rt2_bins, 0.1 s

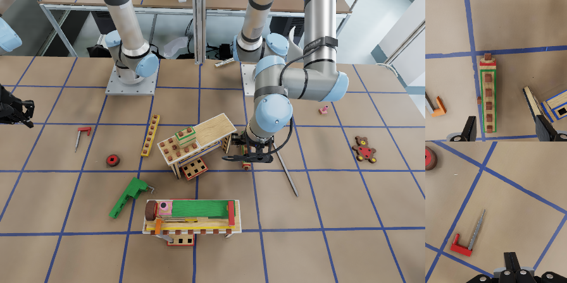R 457 -587 207, 0 0 -100, 50 -87 0, 0. L 514 186 167, -25 1 -97, -4 -100 0, 66. Camera 869 24 809, -50 5 -87, 2 100 4

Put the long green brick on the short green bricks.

0 128 128 128 128 128 128 255 128 130 124 128 128 128 65
